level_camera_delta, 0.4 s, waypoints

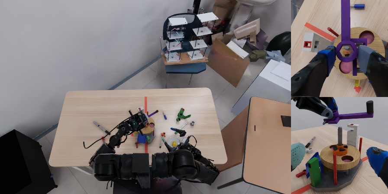R 113 1043 360, -80 -16 58, 59 1 81, 83. L -35 1014 450, 49 66 57, 49 33 -81, 26. Camera 1224, -2 86 52, 100 2 0

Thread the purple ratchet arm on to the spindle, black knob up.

R500500500500500500499 L504501509478474490487
